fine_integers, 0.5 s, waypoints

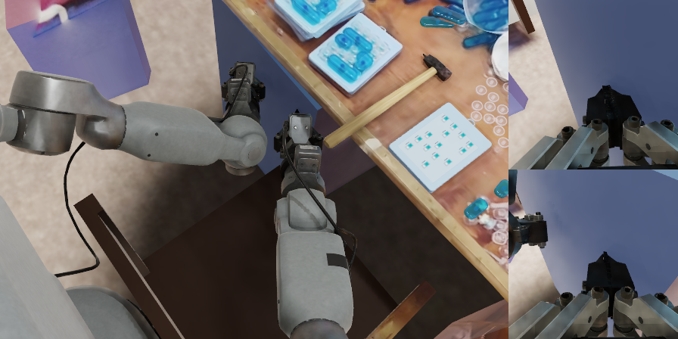R 575 194 -209, 56 69 -46, 78 -63 1, 0. L 579 381 -286, 51 67 -53, 80 -60 0, 0. Camera 171 -198 777, 24 32 -92, 80 -60 0
57532,19441,-20871,-21313,-10265,-12995,0,57940,38140,-28605,-21767,-10830,-12010,0

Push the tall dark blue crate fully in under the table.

59973,17791,-19703,-21429,-9972,-13443,0,60438,36431,-26880,-21881,-10724,-12620,0
